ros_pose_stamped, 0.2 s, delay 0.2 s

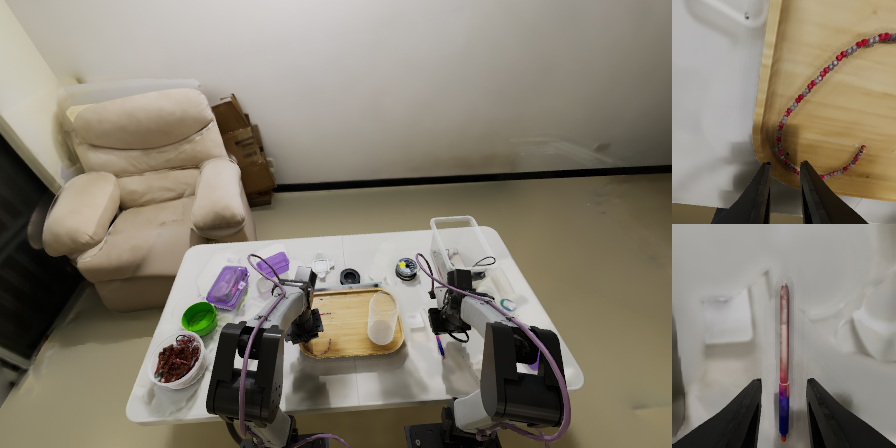R 272 -248 53, 27 1 -96, 0 -100 -1, 29. L 256 146 72, 1 -1 -100, 22 -98 1, 18. Camera -109 57 893, 70 -2 -71, -6 -100 -3
right_pose: {position: {x: 0.2722, y: -0.2477, z: 0.0530}, orientation: {x: -0.991, y: -0.001, z: -0.134, w: 0.006}}
right_gripper: {position: 0.0286}
left_pose: {position: {x: 0.2560, y: 0.1458, z: 0.0724}, orientation: {x: 0.994, y: 0.110, z: 0.003, w: 0.003}}
left_gripper: {position: 0.0183}

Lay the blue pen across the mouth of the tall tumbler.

right_pose: {position: {x: 0.2677, y: -0.2476, z: 0.0508}, orientation: {x: -0.992, y: -0.001, z: -0.125, w: 0.006}}
right_gripper: {position: 0.0276}
left_pose: {position: {x: 0.2531, y: 0.1465, z: 0.0714}, orientation: {x: 0.994, y: 0.112, z: -0.003, w: -0.001}}
left_gripper: {position: 0.0176}
